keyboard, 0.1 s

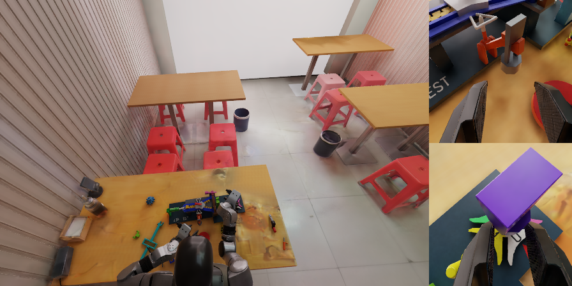R 85 1021 459, 40 72 57, 81 0 -59, 24. L -141 1020 313, 51 50 70, 81 0 -58, 41. Camera 1085, -2 74 67, 100 3 0

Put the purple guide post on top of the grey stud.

R> f1 j1 x13 L> x1
